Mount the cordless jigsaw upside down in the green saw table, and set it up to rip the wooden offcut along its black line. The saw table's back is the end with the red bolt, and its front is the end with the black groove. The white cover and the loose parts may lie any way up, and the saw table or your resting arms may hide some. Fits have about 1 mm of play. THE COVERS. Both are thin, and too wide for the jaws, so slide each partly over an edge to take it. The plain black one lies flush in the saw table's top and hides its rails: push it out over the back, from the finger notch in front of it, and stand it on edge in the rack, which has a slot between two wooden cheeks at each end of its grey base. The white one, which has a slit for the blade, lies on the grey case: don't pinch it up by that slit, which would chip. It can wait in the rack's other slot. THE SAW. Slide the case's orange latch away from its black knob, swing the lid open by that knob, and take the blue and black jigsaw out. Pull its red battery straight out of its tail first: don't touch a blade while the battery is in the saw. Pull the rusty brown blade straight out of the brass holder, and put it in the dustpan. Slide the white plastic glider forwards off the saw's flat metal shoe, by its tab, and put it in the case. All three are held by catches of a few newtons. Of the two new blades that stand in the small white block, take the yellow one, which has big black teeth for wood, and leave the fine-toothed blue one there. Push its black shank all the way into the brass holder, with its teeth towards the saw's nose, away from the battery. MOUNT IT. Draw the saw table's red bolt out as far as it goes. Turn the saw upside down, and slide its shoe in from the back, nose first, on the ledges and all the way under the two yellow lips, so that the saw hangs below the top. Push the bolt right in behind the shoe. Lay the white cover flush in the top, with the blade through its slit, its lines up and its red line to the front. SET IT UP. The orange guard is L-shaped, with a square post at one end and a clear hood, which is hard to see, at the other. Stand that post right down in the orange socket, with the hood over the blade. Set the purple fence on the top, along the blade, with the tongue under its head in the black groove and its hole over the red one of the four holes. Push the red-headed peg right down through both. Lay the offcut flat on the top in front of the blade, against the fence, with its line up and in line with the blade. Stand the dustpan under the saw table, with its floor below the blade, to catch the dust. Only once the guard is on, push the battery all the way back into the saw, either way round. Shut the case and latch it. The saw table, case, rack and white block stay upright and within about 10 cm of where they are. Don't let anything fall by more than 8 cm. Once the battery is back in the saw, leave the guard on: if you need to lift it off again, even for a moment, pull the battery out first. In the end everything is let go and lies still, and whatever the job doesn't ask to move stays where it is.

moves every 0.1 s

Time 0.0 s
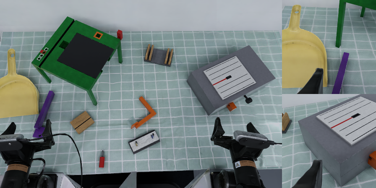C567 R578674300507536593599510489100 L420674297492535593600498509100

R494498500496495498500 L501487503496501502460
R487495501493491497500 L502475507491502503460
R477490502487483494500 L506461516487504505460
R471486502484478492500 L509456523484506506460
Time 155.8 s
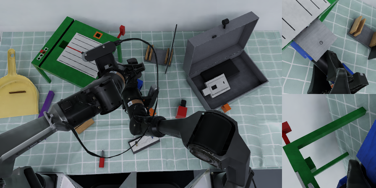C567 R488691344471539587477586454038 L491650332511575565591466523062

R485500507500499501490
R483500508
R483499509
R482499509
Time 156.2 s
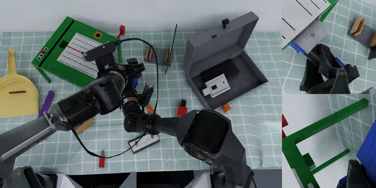C567 R483691346470539587476585454038 L491650332511575565591466523062

R482498509
R482498508
R488498506
R493498503
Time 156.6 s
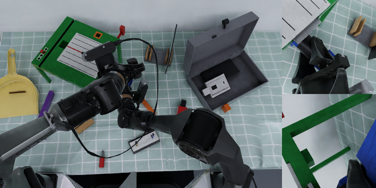C567 R479691348470539587477585453038 L491650332511575565591466523062

R496499501
R497499501
R497499501
R497498501
R497499501
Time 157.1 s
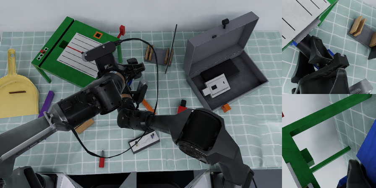C567 R478691348470539587477585453038 L491650332511575565591466523062

R498499501
hold
hold
hold
R493498503
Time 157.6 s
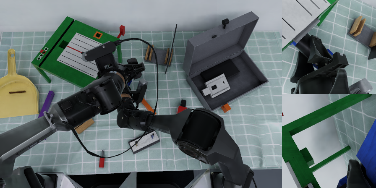C567 R478691348470539587477585453038 L491650332511575565591466523062

R487497505
R483497507
R482496507501500500490
R488497504
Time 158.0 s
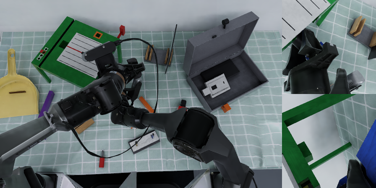C567 R473691351470539587477586453038 L491650332511575565591466523062

R494497501
R497497499
R498496499
R498496499
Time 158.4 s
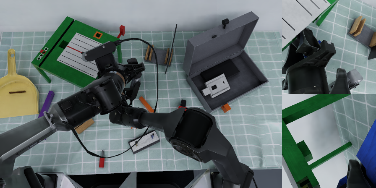C567 R472691351470539587477585453038 L491650332511575565591466523062

R498497499
R498497499
R498497500
R498497500
R498497500
R498497500
R499498500
R499498500
R499498500
R499498500
R499498500
R499498500
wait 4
R499499500500499500515
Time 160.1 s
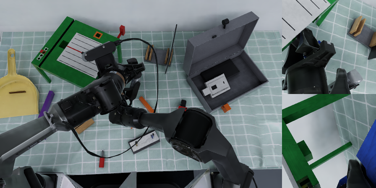C567 R472691351470539587477585454038 L491650332511575565591466523062

R499499500500499500515
R499499500500500500513
R505507500
R506508500
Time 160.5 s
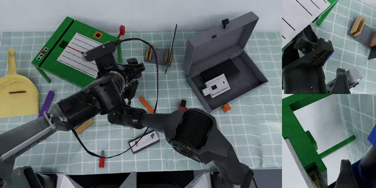C567 R470688351468537587477586455052 L491650332511575565591466523062

R506508500
R506508500
R505507500
R504507500
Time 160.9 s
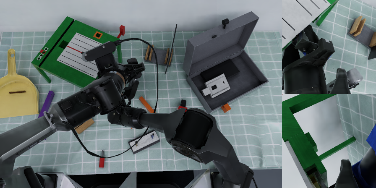C567 R470689351469537587477586455052 L491650332511575565591466523062

R503506500
R502505500
R501505499
R501504499
R501504499
R501504499
R500504499
R500503499
R500502499
R500502499
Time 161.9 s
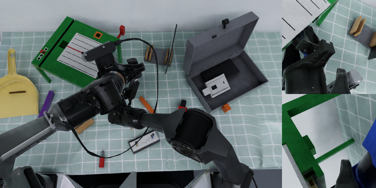C567 R471689351469538587476586454052 L491650332511575565591466523062

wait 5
R504495489
R508490478500500501500
R510484473499501505500
R509478474499502510500
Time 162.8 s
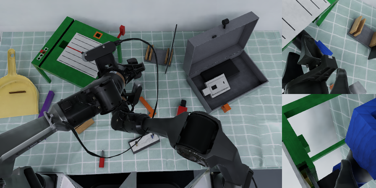C567 R474689344469540586477585452052 L491650332511575565591466523062

R509478479497504514500 L502505512498506505469
R509480483496505517500 L504510524497512509469
R510481484495506518500 L506517544497521513481
R510482485495506519500 L507522558498528515500
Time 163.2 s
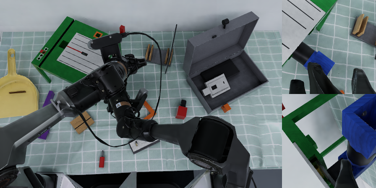C567 R477685338467540585463577449052 L491654341512578561597477511031

R510482484494506519500 L503522569501532514500
R511482485494506519500 L499520574503533513500
R511482484494505518500 L491517574506531510500
R511483484494505518500 L486514573509529508500
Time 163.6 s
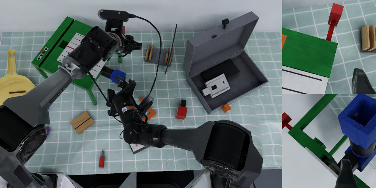C567 R481681333465540585446566447052 L489662365521580556597491476031

R511485484493505518500 L484509560510523506500
R512486485493505518500 L485505549510518504500
R514488498493501510500 L492500529507510501500
R515489510494497502500 L498496514504505499500
